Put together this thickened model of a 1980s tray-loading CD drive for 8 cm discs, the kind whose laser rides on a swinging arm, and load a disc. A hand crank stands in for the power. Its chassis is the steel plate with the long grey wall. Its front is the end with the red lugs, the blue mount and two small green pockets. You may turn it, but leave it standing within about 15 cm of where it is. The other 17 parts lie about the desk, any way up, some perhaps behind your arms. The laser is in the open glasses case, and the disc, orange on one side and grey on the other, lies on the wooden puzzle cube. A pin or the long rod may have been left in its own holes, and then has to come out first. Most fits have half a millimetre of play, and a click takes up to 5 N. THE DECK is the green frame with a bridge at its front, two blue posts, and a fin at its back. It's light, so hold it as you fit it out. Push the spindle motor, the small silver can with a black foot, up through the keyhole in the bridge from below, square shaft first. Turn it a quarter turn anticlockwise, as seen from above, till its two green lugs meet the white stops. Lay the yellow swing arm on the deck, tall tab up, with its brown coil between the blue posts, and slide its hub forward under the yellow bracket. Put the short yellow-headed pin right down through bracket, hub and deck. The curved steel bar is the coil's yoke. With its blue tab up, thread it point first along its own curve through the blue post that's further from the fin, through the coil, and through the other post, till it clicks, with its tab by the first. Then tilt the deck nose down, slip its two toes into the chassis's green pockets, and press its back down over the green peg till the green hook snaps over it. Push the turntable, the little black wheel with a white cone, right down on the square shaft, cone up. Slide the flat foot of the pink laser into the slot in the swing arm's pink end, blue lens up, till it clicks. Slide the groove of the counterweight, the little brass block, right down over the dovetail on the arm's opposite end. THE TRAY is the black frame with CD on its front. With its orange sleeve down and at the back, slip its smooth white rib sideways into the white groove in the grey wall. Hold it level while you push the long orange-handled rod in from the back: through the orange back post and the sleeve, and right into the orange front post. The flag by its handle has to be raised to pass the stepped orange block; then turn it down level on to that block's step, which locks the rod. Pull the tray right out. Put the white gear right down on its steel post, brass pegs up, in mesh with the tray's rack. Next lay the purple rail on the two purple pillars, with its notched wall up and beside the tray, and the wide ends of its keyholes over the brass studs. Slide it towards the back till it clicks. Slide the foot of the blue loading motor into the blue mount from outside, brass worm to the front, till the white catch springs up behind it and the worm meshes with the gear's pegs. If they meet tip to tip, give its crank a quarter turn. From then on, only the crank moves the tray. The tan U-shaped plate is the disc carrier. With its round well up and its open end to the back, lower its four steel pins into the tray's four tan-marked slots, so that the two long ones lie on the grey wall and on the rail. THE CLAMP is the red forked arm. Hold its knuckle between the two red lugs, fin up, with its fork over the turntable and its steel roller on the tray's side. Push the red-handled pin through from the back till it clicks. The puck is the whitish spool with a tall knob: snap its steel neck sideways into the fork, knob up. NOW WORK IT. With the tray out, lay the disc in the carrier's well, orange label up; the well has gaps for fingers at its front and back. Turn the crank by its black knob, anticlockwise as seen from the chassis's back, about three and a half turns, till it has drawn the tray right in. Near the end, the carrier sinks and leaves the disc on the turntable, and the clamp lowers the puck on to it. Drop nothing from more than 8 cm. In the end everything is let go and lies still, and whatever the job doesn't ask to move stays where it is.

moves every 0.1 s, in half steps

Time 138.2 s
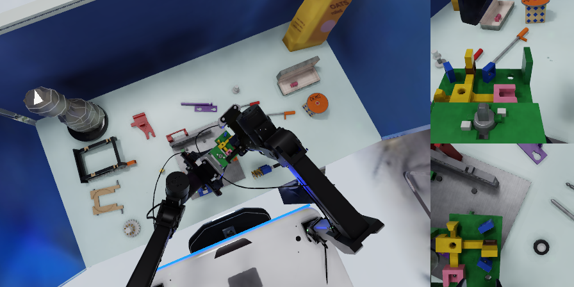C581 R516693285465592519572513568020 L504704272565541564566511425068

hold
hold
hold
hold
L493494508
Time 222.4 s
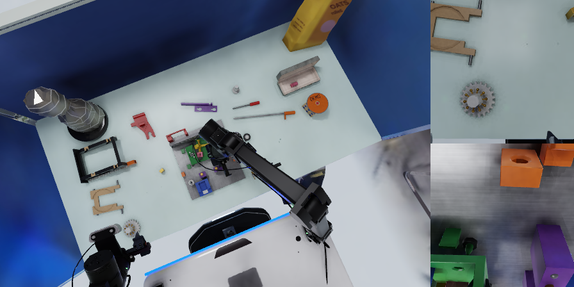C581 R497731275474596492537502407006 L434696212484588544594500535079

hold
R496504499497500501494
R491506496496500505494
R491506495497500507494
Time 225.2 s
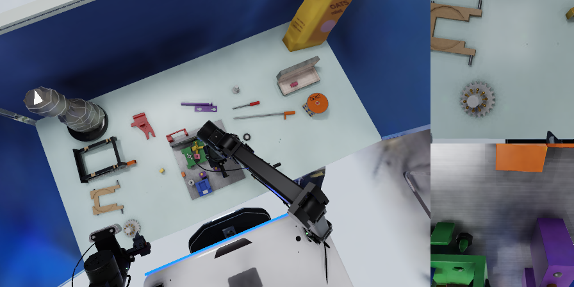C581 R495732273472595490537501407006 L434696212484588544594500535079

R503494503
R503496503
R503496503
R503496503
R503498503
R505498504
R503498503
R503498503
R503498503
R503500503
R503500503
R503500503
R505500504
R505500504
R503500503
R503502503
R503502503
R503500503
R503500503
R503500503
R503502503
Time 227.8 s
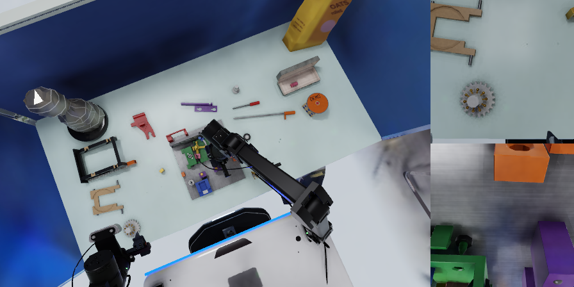C581 R495733274466593488537502407006 L434696212484588544594500535079

R502516501493500517495
R499514502492498514495
R499514502492498516495
R499518502491498518495
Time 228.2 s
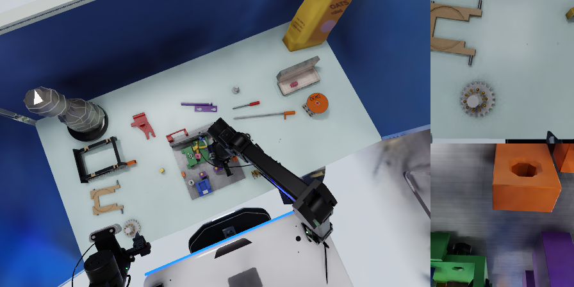C581 R495735274457589484537502407006 L434696212484588544594500535079

R502516501492500516495
R506516500496500505495
R511518500
R511516500
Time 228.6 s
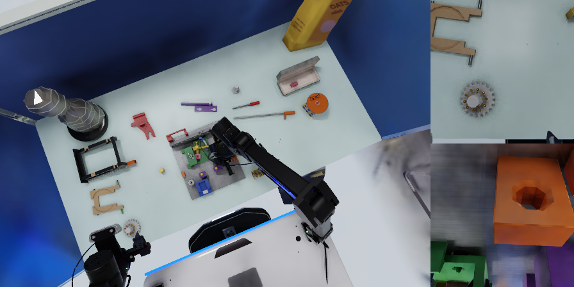C581 R495736274452586483537502407006 L434696212484588544594500535079

R513520499498502493495
R518524498497502490495
R518524498497502490495
R520528499498504489495
R522532498497504486495
R524532499497504486495
R524532499497504486495
R524532499497504486495
R522532498497504486495
R524530499497504486495
R524530499497504486495
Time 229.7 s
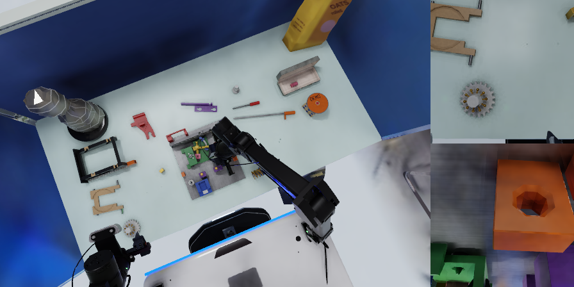C581 R495736274452586482537502407006 L434696212484588544594500535079

R522530498499502487495
R522528498499502487494
R522528498499502487495
R511512500498502493494
R499496502500502500494
R499498502
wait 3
R500500500501500498514
R500500500501500498509
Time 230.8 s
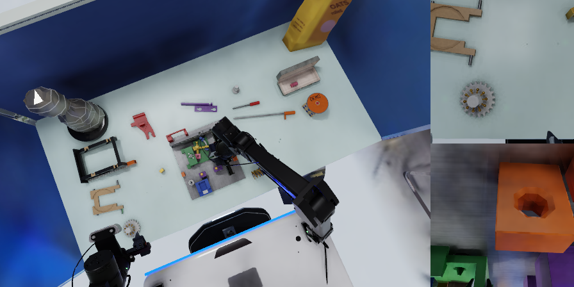C581 R496736274453587484537503407012 L434696212484588544594500535079

R498500499498500499506
R497498492
R498498493
R498500495
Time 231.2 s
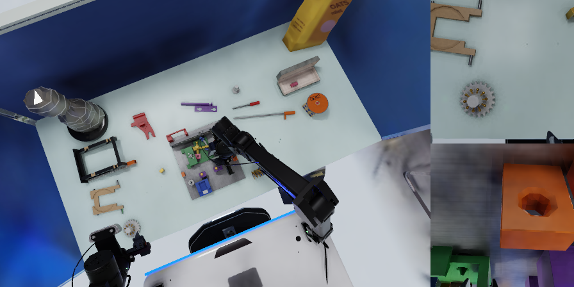C581 R495736274453587483537502407015 L434696212484588544594500535079

R503492497
R508486501
R517468507501500503500
R524452509
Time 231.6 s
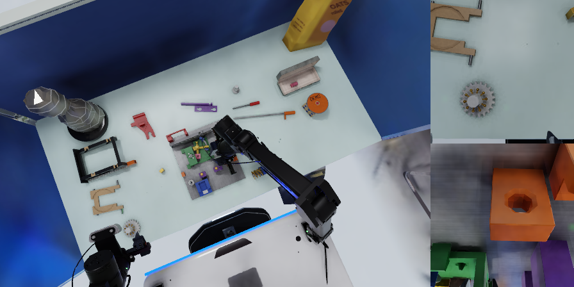C581 R498733275453587483536501407015 L434696212484588544594500535079

R526444510
R525448508
R516468502
R507484498
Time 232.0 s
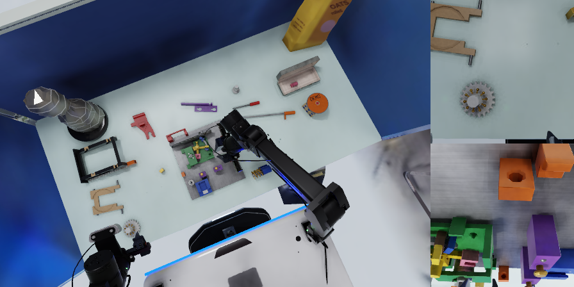C581 R501726277452586483536501407015 L434696212484588544594500535079

R501494498
R500494500
R498494499
R498496499
R498496499
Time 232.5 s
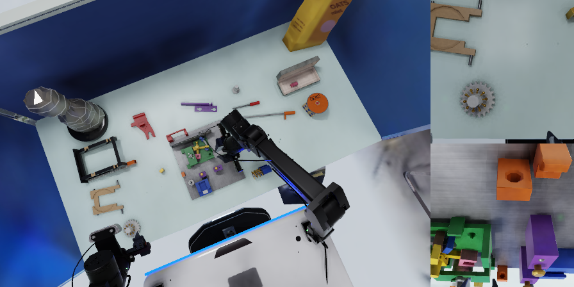C581 R502726276452586483536501407015 L434696212484588544594500535079

hold
hold
hold
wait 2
R520502510500502500527
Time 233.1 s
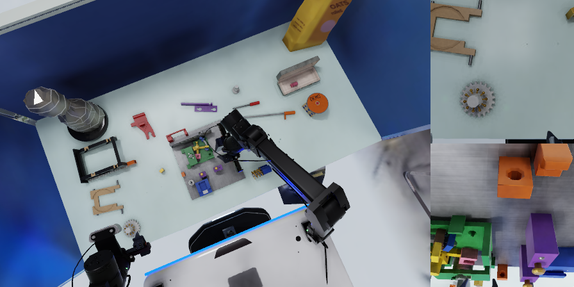C581 R502726276452586483536502407020 L434696212484588544594500535079

R537504521500506500527
R559508531498512499516
R566512534499514497500
R555510530499510497500
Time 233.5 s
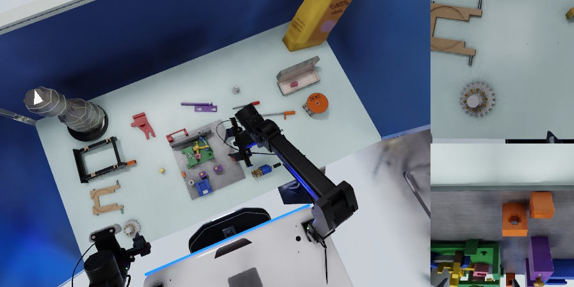C581 R512726282451586486529501404042 L434696212484588544594500535079

R555510530500510500500
R561510530498512499500
R558510527498510499500
R554510526499510497500
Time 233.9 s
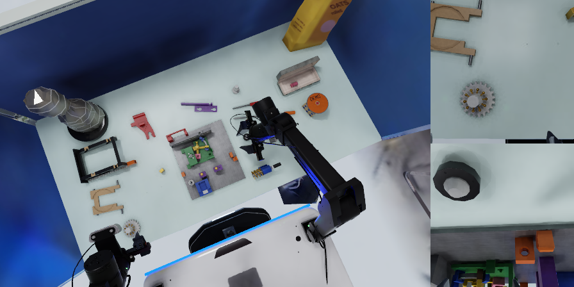C581 R522728289450586490522501402042 L434696212484588544594500535079

R550510521499508497500
R548508521498508499500
R538508517498506499500
R530508512498506499500
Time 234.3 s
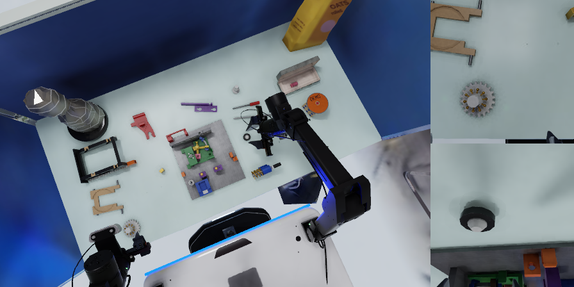C581 R530728293450586493517501401042 L434696212484588544594500535079

R525508508
R521510506498504499500
R519508505
R516508504496504499500
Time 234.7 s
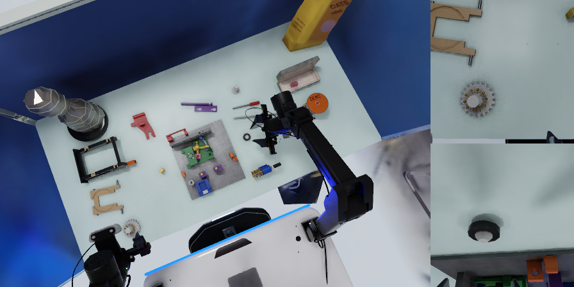C581 R534729295450586494515501401042 L434696212484588544594500535079

R516508504
R515508506
R513508505498502499500
R508508501
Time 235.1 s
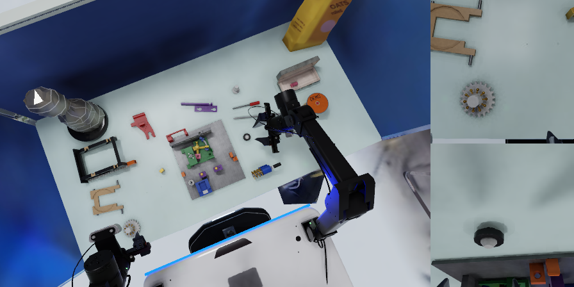C581 R536729296450586494513501401042 L434696212484588544594500535079

R504508500
R503508499
R501506498
R501506498
R501506498
R501506498
R501506498
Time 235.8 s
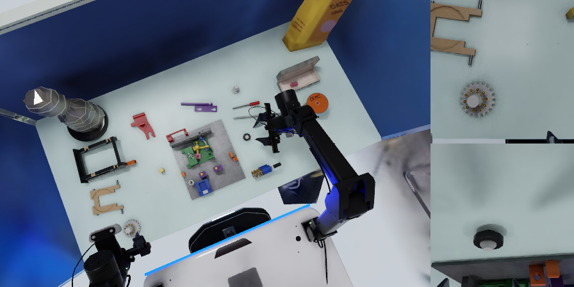C581 R537729296450586494513501401042 L434696212484588544594500535079

hold
hold
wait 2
R496510500
R490522498
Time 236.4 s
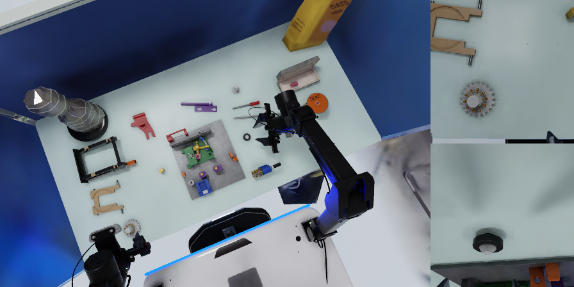C581 R536731296450586494513500401042 L434696212484588544594500535079

R484532498499500502500
R479532498
R483524500
R487518501499502502500
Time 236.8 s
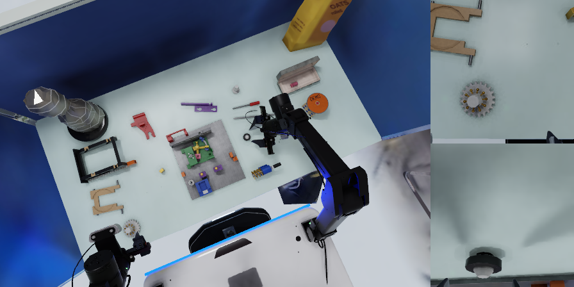C581 R534736295449586493513500401042 L434696212484588544594500535079

R489516502
R489516500
R490512498
R490512498
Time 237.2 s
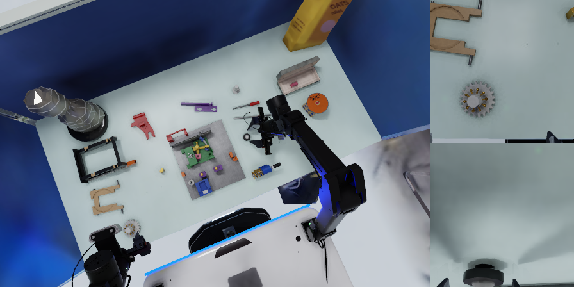C581 R532739295449586493513500401042 L434696212484588544594500535079

R492512499
R490514498
R494508500
R496502500
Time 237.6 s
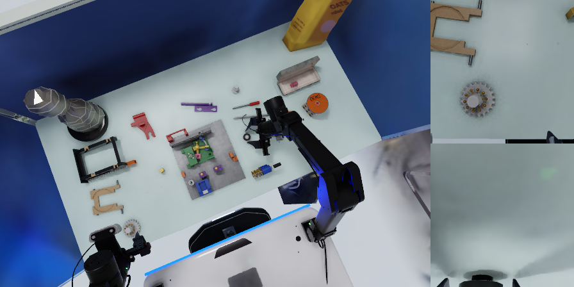C581 R531741295449586493513500401042 L434696212484588544594500535079

hold
R499500502500500500460
R499500502500500500460
R500500500500500500472
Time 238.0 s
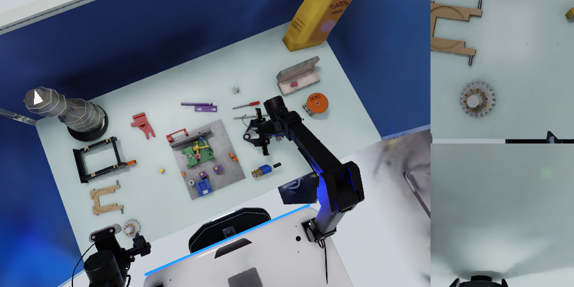C581 R530741295449586493513499401027 L434696212484588544594500535079

R500500500500500500473
R500498500502500501473
hold
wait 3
R502484501
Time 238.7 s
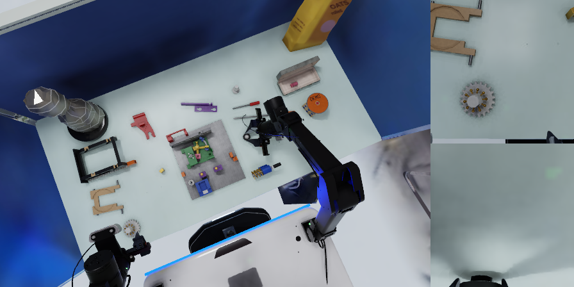C581 R530741295448585493513500401027 L434696212484588544594500535079

R502468501
R489450496
R480442492
R455454483
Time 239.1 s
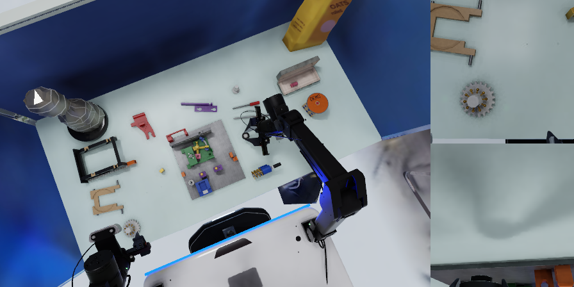C581 R528732294448585494513501401027 L434696212484588544594500535079

R440470477
R440484477
R439486480
R434486483
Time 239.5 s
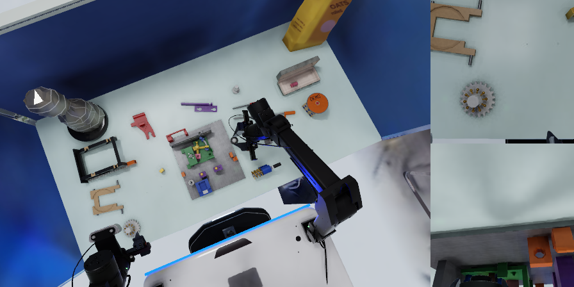C581 R516729289449586493514500401027 L434696212484588544594500535079

R426486480
R449492487
R453496488
R445496487
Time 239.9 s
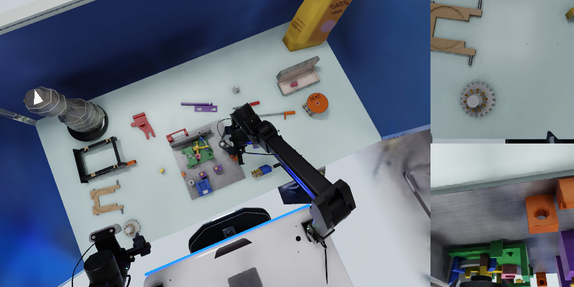C581 R505727285449586493513500401027 L434696212484588544594500535079

R427492478
R448496486
R451498487
R447496488
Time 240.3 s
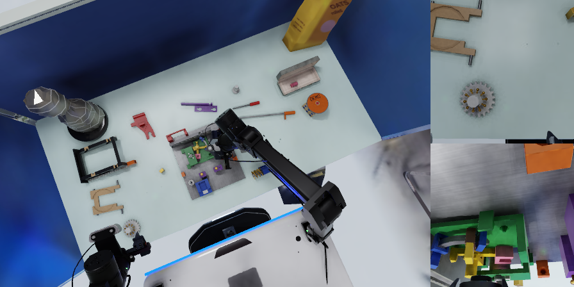C581 R494726281449586493513500401027 L434696212484588544594500535079

R436494482
R446494483
R461498489
R470500495
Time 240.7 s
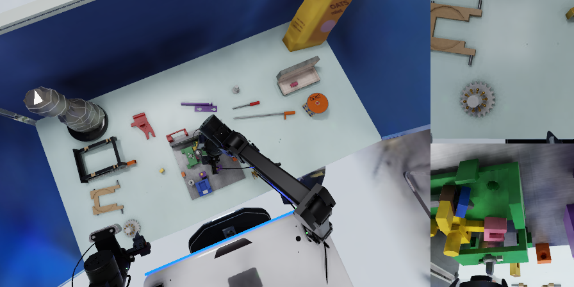C581 R485725278449586493514500401027 L434696212484588544594500535079

R474500494
R479500494
R483500495
R484500498
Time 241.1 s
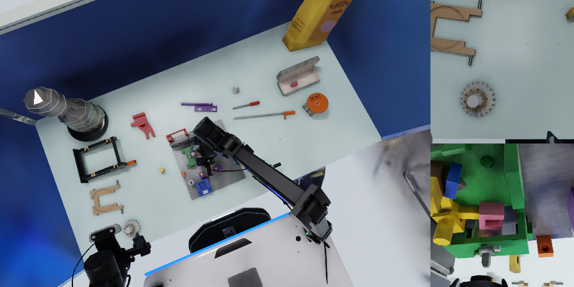C581 R481725277449586493513500401027 L434696212484588544594500535079

R484500498
R484500498
R486500497
R492502499
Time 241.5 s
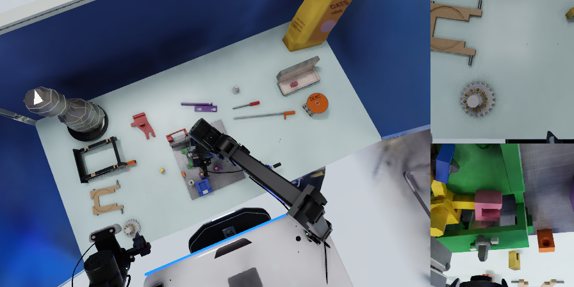C581 R478724276449586493513500401027 L434696212484588544594500535079

R497502503
R499502504
hold
hold
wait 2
